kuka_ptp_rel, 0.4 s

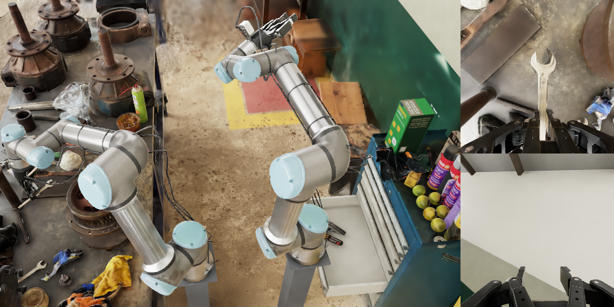R joints 105 -97 84 -50 155 -88, 485 -206 1403, 42 -83 37, -87 -25 43, 56. L joints 138 -68 87 -109 -81 -85, 288 808 848, -12 11 -99, -73 -69 0, 13. Camera -790 202 2138, 67 -10 -73, -15 -99 0

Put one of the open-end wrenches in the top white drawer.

R: GRIP(56.4)
L: PTP_REL {A1 -4.47, A2 0.35, A3 -5.97, A4 5.41, A5 -0.34, A6 3.23}
L: GRIP(0.0)
